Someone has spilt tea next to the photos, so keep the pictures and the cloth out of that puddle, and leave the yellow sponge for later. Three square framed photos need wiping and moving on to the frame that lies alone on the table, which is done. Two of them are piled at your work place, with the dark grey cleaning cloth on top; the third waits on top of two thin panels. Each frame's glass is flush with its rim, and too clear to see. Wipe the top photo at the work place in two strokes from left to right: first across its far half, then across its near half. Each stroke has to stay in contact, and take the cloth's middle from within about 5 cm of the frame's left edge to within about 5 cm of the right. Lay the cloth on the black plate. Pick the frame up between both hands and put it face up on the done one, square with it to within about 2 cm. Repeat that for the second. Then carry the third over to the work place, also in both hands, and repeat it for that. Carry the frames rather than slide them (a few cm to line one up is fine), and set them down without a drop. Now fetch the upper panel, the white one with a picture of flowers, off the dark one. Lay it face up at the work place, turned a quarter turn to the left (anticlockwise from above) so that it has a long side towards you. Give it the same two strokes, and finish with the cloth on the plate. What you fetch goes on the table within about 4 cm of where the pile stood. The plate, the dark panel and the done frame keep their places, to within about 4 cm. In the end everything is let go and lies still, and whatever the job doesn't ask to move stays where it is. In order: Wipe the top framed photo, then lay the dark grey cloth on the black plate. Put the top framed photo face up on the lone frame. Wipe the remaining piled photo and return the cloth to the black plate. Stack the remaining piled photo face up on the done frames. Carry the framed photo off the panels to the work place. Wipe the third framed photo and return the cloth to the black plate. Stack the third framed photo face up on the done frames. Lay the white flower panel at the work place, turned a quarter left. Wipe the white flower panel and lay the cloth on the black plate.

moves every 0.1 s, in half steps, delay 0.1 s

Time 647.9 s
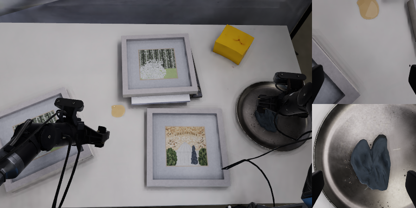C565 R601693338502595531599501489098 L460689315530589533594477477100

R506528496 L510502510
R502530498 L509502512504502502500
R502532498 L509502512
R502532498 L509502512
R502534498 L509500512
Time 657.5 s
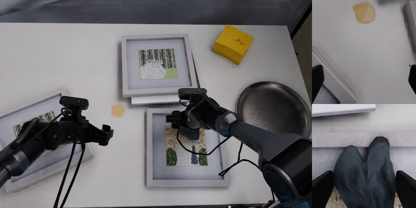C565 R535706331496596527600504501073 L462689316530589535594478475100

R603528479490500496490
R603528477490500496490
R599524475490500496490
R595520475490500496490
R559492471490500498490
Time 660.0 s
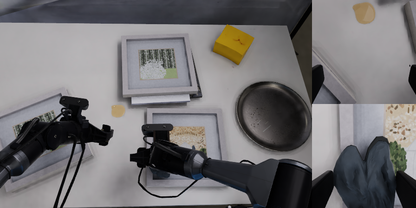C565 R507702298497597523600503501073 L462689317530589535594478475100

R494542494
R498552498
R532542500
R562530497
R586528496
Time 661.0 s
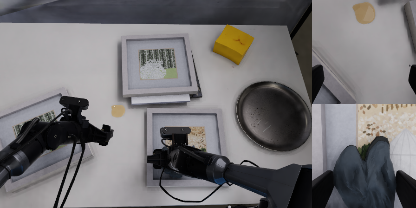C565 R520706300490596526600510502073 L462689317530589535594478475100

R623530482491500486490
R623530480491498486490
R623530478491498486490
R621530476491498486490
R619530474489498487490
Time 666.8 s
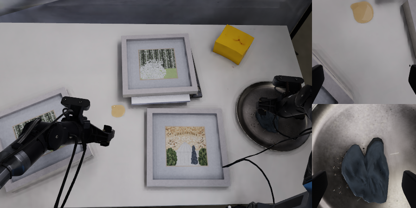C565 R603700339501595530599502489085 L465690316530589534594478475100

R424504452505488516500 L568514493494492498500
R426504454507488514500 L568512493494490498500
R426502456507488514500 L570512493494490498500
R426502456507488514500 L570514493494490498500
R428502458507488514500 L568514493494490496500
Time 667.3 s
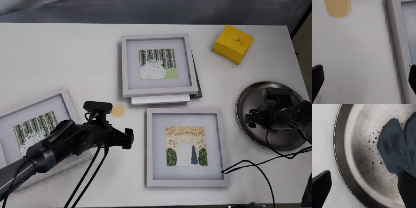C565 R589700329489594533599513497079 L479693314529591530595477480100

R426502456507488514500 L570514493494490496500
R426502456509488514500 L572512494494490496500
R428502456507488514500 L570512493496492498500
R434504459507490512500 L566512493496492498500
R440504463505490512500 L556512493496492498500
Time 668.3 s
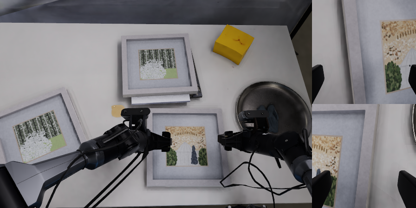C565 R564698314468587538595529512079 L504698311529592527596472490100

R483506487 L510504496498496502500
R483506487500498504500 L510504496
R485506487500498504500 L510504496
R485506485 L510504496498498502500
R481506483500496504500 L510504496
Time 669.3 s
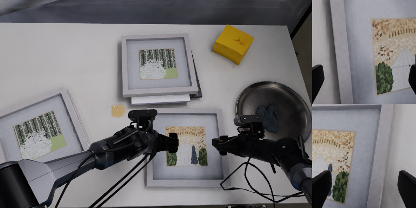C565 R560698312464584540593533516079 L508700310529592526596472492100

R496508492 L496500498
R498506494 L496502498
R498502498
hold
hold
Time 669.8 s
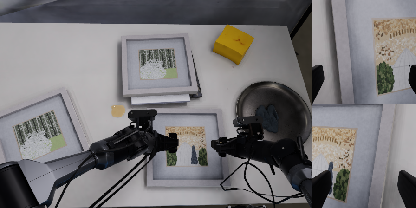C565 R559698311463585539593533516079 L508700310528592526596473492100

hold
hold
R500520500 L500512500
R496540500 L502526500
R494548500 L504538500
R492546502 L506544500
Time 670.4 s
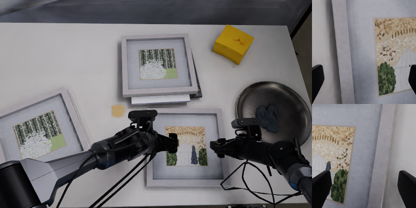C565 R559702310463585539593533515079 L508701310528592526596473493100

R494538502 L506542500
R494534502 L506540500
R494526500 L506532500
R496520498 L504524500
R490512498 L510514498
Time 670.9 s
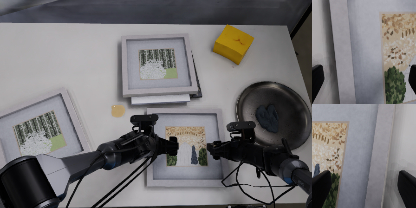C565 R558709311464584540593533515079 L509709310527593526596474493100

R484506497 L514506499
R472504497498496502500 L530500499500500496500
R462502494498496506500 L544492504502500492500
R458500490496494510500 L552480507505502486500
R461498486495492512500 L552474505507504482500
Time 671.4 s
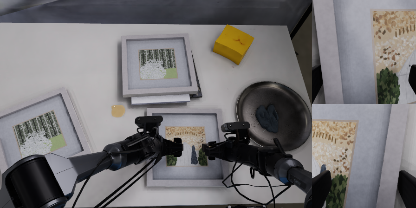C565 R554709311464584540593532516079 L512710310528592526596473493100

R463496484495490514500 L550474504507504480500
R463496484495490514500 L548476504507504482500
R463496484495488514500 L548476504509504482500
R463496484495488514500 L548476504507504482500
R463492488495488514500 L552464507509504480500
R462490490497488514500 L554454509511506479500
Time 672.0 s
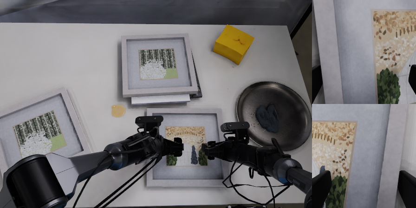C565 R554710311465585540594532515079 L512710310527593526596473493100

R465482488497490514500 L552448509509504478500
R467474486495490512500 L550440508509504478500
R471466487495490512500 L548430508511504479500
R472458491498490510500 L548422508511504479500
R474450495500490508500 L546410508511504479500
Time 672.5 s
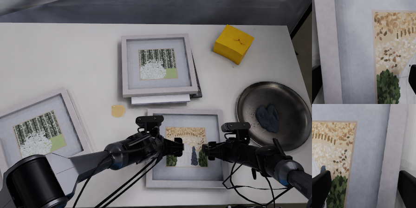C565 R554708310465585539594532513079 L512710310527593525596474493100

R478444497500492508500 L548402508511504479500
R478434499500494508500 L546392508511504479500
R480426497498494506500 L544386506511504479500
R466422498500494506500 L528384503511504477500
R452422498500492506500 L514384503511502477500
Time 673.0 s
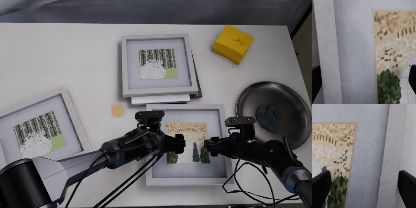C565 R553697311464584540593533514079 L512700310525593525597475494100

R430440499502490506500 L490406502511500477500
R412456502502488506500 L474426499511498477500
R402468503504488506500 L464444500511496477500
R399470513506490506500 L462450502513494477500
R399472519510492506500 L466450508515494475500
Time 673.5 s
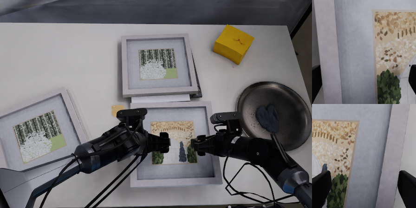C565 R540691309461585535592534520079 L499693307523594525597476499100

R399468525512492509500 L465450514515494475500
R397466527513490511500 L463452518517494475500
R394462529515490511500 L463454518517494475500
R390460531515490511500 L461456520517492477500
R388458533517490513500 L457458520517492479500
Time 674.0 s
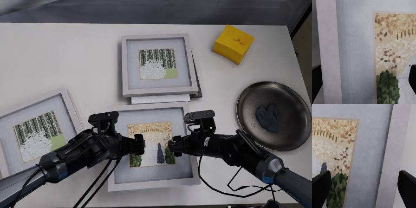C565 R524691309459586531591534525079 L482692305523594527597475505100

R386456534517490515500 L455458522517492481500
R382454534517488517500 L451460522517492481500
R378450534517488517500 L449464522517492483500
R376448532519488517500 L445466521517490485500
R374448530517488517500 L443470521515490487500
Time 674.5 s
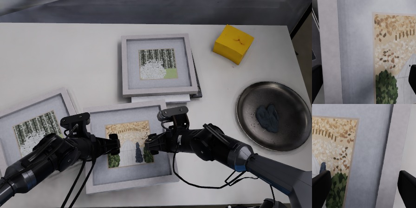C565 R507691310458586528589534530079 L466691304523593529596473511100

R372448528517486519500 L441470521515490489500
R373448526515486519500 L439474519513490489500
R371446524515486521500 L437476515510490490500
R369444522515486521500 L435478513510492490500
R369444520515484521500 L433480511510492492500
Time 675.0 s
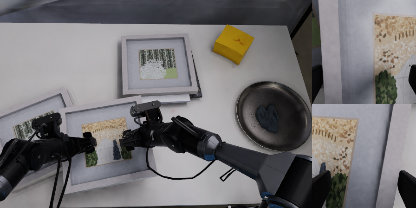C565 R490691313456586525587534536079 L449691305521592532594472518100

R367442518515484521500 L433482511508492492500
R365442517515484521500 L434486507506492492500
R365442513515484521500 L436488505504492492500
R365442511513484521500 L438490503504492492500
R367440510513484521500 L442490501502494490500
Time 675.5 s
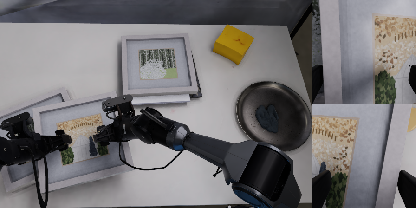C565 R471691316454586522584534542079 L431690305519592535593471524100

R367440508513484521500 L444492501500494490500
R366438505511482521500 L446492503501496488500
R366438503511482521500 L448492507501496488500
R370438502511482521500 L452492508501496488500
R370438496509482522500 L454494508501496486500
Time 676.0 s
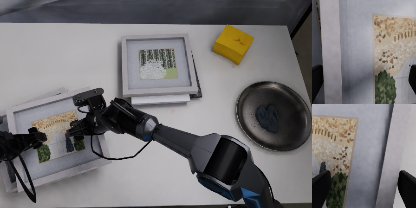C565 R453691320452586519581534548079 L413690306516591537591472530100

R368438492509482522500 L454494508499496486500
R391438487509484522500 L474496505499500484500
R403446481507484520500 L488504505501500484500
R409454480507484520500 L496512504501502484500
R421468478507488520500 L508526502499502484500
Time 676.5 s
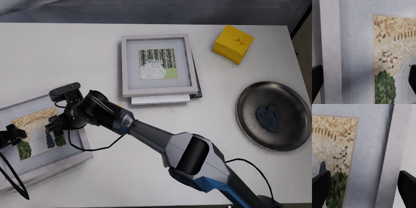C565 R438693324451586516578534553079 L400691308515592538589472535100

R433478475509490522500 L518538503499504486500
R443480471507490522500 L526536499501504486500
R445478473507492522500 L532534496499502484500
R449478473507492520500 L536528492499502484500
R453490470503492518500 L541524490497504482500
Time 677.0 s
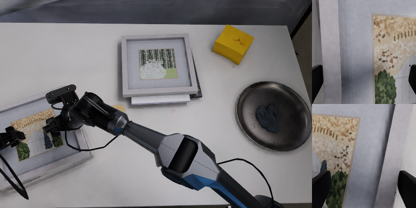C565 R435697324451586516577534554079 L397697309514592538589472535100

R465494480503494512500 L535516490497502486500
R476500491504496508500 L529516489497502488500
R486502501504498506500 L521516487496500490500
R495506514506500502500 L511514487496500494500
R505504518 L501510482496500494500
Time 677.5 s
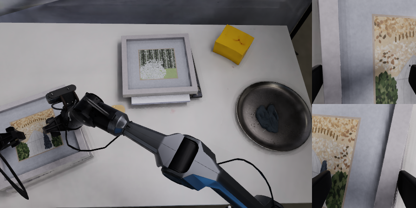C565 R435698325450585516576534555079 L396698309514591539589472535100

R517498523 L491508476496498494500
R521484527506500504500 L487500475496498494500
R521470529506500504500 L489492477496500494500
R519442531506502504500 L493462480496502494500
R517416529506502506500 L495438480496502494500
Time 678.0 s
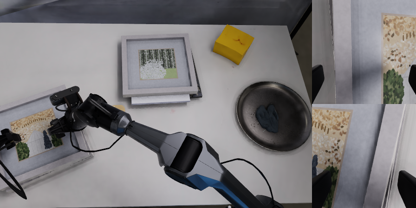C565 R438700325451586515576533556079 L393697307514591538589471536100

R511424525504502506500 L499450482498500494500
R505440522506502508500 L505472484
R501462520506502506500 L507492486
R501476520504502506500 L507498488
R501478520504502504500 L506498490
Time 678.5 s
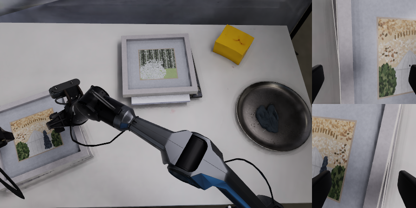C565 R439692326451586515576534556079 L392691306515591538589471535100

R501478520506502504500 L506498490
R501482518504502504500 L504498492
R501490512 L504500494
R500490508 L502502496
R498492504
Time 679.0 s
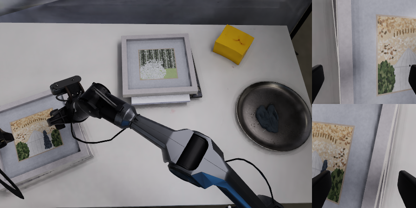C565 R440690328450585517576534555079 L392690305516591538588470535100

R496494502
R496496500
R498496500
hold
hold
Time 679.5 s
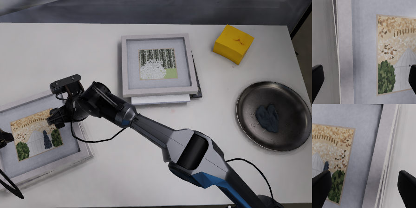C565 R439689328449585517576534555079 L392690305516591538588470535100

hold
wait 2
R519494511 L519490515500504500500
R539484522500504500500 L538480532
R558478535500506500500 L556472547502508500500
R568478543498510500500 L559468557504508502500
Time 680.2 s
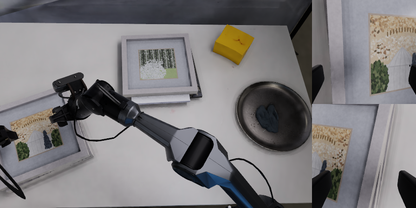C565 R443687330449584518576534555079 L397689307518591536589469534100

R568480545498510500500 L557466561506508502500
R570488543496510498500 L557470563506506502500
R570492541496508498500 L559474565506506502500
R570496539496508498500 L557478567506506504500
R570502541496508498500 L557484569506506504500
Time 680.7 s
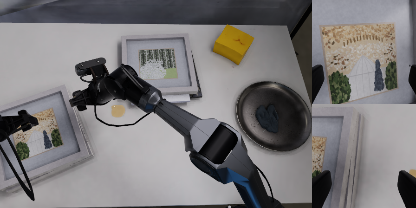C565 R457682339451585520580534550079 L411685317521591536591468528100

R570504541498508498500 L559492571506506502500
R570508541498508500500 L559496571506506502500
R570508541498508500500 L561498571506506502500
R570508541496510500500 L561496571506506502500
R570508541496510498500 L561496571506504502500
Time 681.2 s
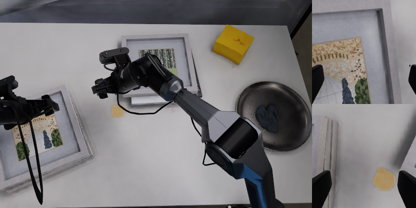C565 R472682349453585523583534545079 L424684329522591535593469522100

R570510539496510498500 L563498573508506500500
R570512539496508498500 L565498573508506500500
R570512537496508500500 L565498573508506500500
R570514539496508500500 L565500571508506502500
R570514539496508500500 L565502571506506502500
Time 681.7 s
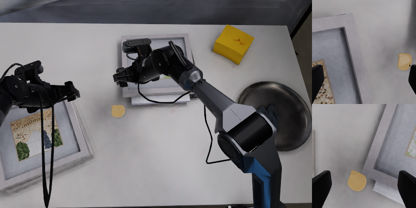C565 R486683358455586525586534539079 L437685341524590535594469516100

R570516539496508498500 L567504571506506500500
R570518537496508498500 L567504571508506500500
R570520535496508498500 L569504571508508500500
R570524533494508498500 L569504571508508500500
R570526533494508500500 L571504572508508500500
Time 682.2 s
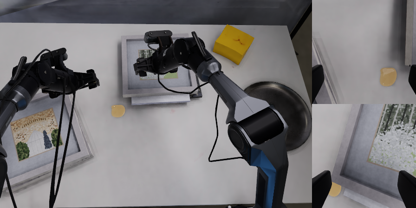C565 R501684367457586528588534533079 L451687353526590535595469510100

R570528533492508500500 L571506570508508500500
R569532531490508498500 L571506566506508500500
R569534531490508498500 L571508564506508500500
R568530533492506498500 L571508564504508500500
R568526535492506500500 L571508562504508500500
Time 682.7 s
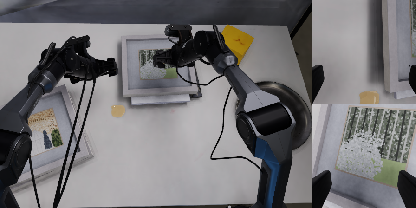C565 R515687376459586530590533527079 L464689366527589536595469504100

R564526533492506500500 L569508557504508500500
R557526529492506500500 L564506551504508500500
R547524522492506500500 L554506543504506500500
R537522516494504500500 L544504536502506500500
R529520511494502500500 L537502530
